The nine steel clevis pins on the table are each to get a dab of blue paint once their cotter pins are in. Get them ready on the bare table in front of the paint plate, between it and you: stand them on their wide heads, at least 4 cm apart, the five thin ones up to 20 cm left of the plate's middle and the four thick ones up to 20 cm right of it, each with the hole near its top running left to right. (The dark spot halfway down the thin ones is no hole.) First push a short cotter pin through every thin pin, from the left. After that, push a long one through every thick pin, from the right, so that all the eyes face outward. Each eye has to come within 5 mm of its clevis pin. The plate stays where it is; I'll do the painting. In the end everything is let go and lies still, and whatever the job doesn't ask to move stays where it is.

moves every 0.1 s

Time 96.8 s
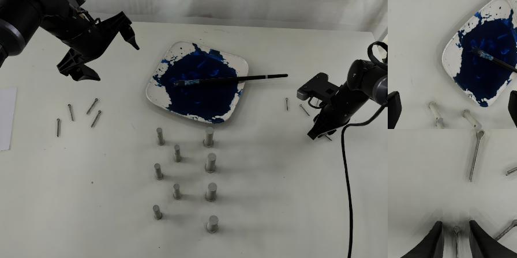C560 R583679351496600505576500565023 L461632366533590528579457544099

R500506499
R500505499
R500505499
R500505499
R500505499
R500505499500500500495
R500505499500500500495
R501504499500500500495
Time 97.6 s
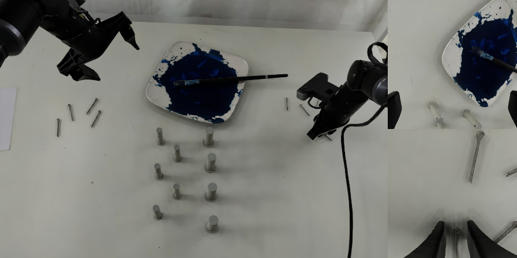C560 R583679351496600505576500565019 L461632366533590528579457544099

R501504499500500500495
R501504499500500500495
R501504499499500500495
R502504499499500500495
R502504499499500500495
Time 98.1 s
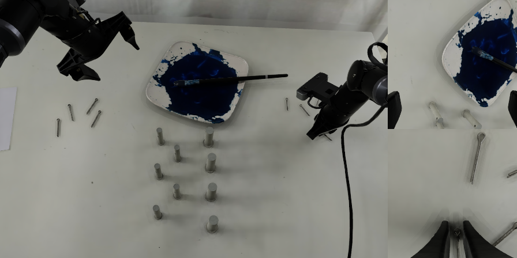C560 R582679351495600505576500565012 L461632366533590528579457544099

R502504499499500499495
R502504499499500499495
R502504499499500500495
R502504499499500499495
R502504499
R502504499
R502503499499500500507
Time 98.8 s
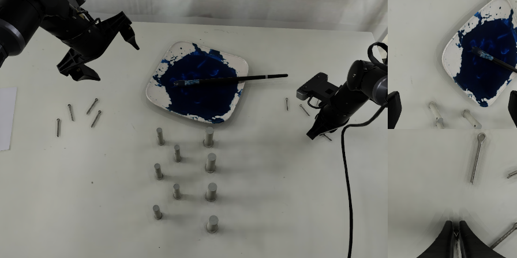C560 R582679351495600505576500565005 L461632366533590528579457544099

R502503499
R502503499
R502503499
R501503499
R501504498
R502503498
R502503499
R501503499
R501504498
R502503498
R501503499
R501503499
R498482495502499499500
R494460491504498498500
R481445485506494496500
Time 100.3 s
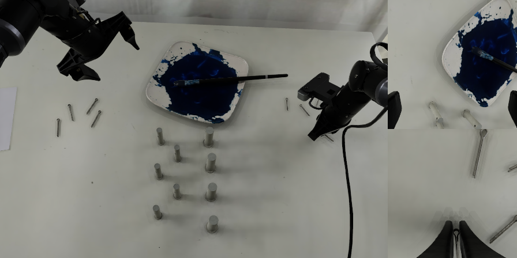C560 R582675350496600507576498565005 L461632366533590528579457544099

R468435485509490495500
R459445485508488495500
R457458485506488495500
R459466486505488495500
R473475489504492497500
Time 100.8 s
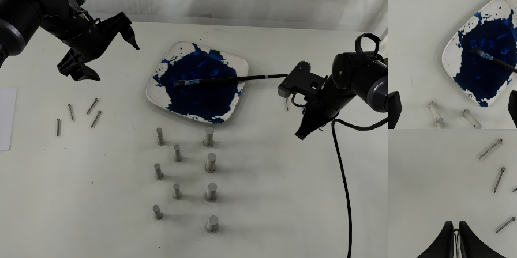C560 R567660346501599516564487576005 L461632366533590528579457544099

R472477490504492497500
R467477490504491496500
R460475489505488495500
R470478491504491497500
R470479491504492497500
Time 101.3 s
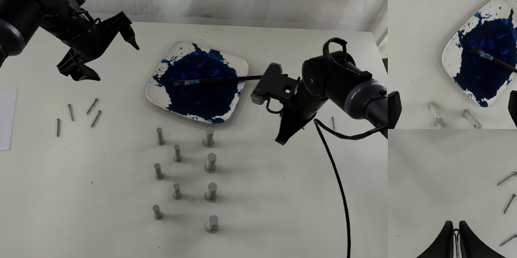C560 R554655343503598521553481583005 L461632366533590528579457544099

R467479492505491496500
R460476491506489496500
R469477494506492498500
R469477495506492498500
R465478495507491498500
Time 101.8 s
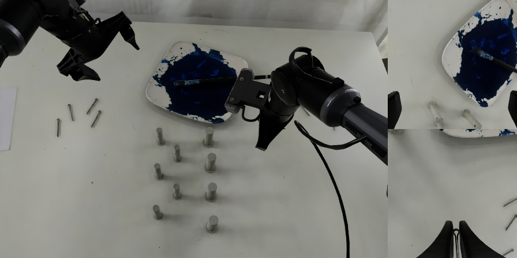C560 R541653341505597525541475588005 L461632366533590528579457544099

R459477494507490497500
R469480495505493498500
R469483495505494498500
R465484495506493498500
R459484494507491497500
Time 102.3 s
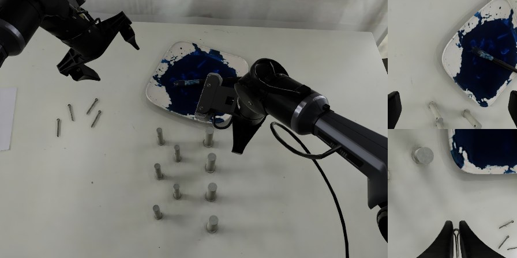C560 R527650340505595532529468590005 L461632366533590528579457544099

R469485495506493498500
R469485496506494499500
R465485496506495499500
R459485496507494499500
R469485495506495499500
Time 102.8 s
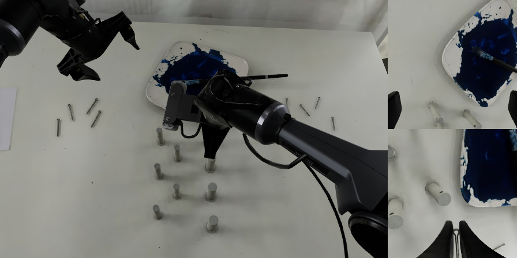C560 R513649339504593538519462591005 L461632366533590528579457544099

R470486495506496499500
R466487496507496499500
R459487496508495500500
R469487496506496500500
R469487496506497501500
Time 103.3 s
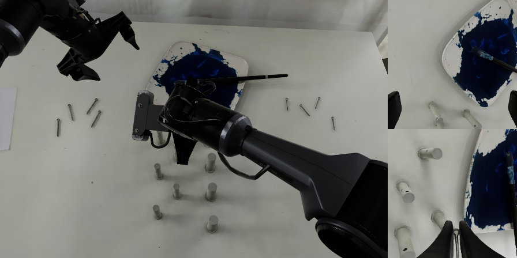C560 R498650338502590544511456589005 L461632366533590528579457544099

R466488497507498501500
R459489497508497501500
R470488496507498501500
R470490497507498502500
R466491499508499502500
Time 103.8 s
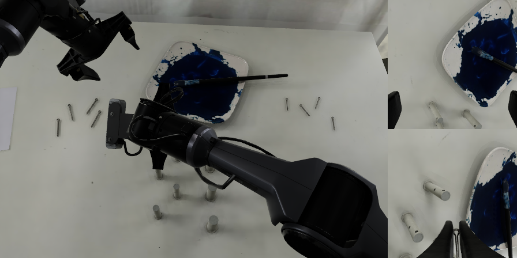C560 R485652338500586551507449586005 L461632366533590528579457544099

R459493499509499502500
R470490497506499502500
R472494498506500502500
R470498501507501503500
R465503503508501503500
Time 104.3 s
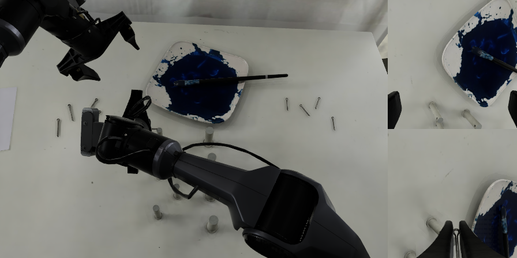C560 R471658339498582557506443582005 L461632366533590528579457544099

R470509502506501502500
R477509503505501501500
R485506504504502501500
R488502504504502501500
R489497502503502502500
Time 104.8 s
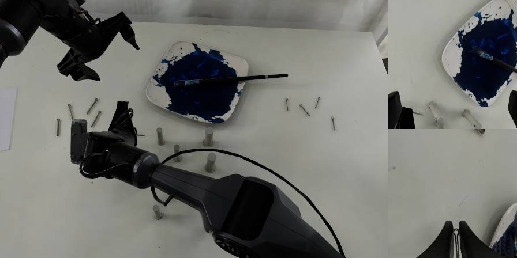C560 R464669341499580560505440580005 L461632366533590528579457544099

R491492500503501502500
R497486501503501502500
R501482502503501502500
R504481503503501502500
R503480502502501502500
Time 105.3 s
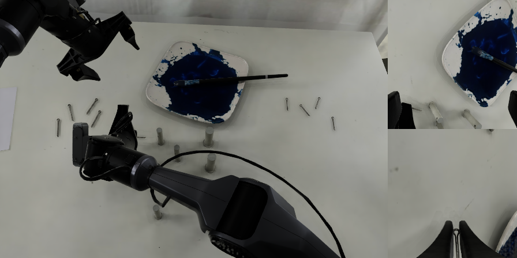C560 R464672342501580560504440580005 L461632366533590528579457544099

R502477503503501503500
R503476504503501504500
R505476504503501504500
R503477504503501504500
R500477503503501503500
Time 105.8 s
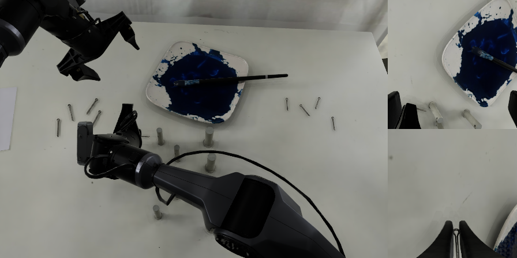C560 R466671342501580560504440580005 L461632366533590528579457544099

R498477502503501503500
R497478502503501503500
R497478502503501503500
R497478502503501503500
R498480501502501503500
R499485500
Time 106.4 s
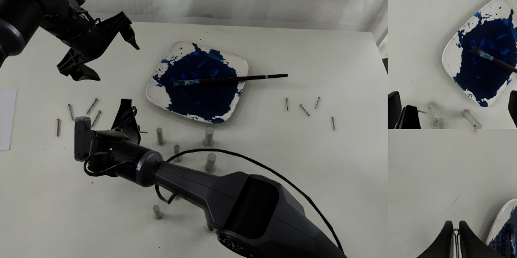C560 R465667343498579561506439579005 L461632366533590528579457544099

R500493500
hold
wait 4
R501499500
R503497499
R505497499
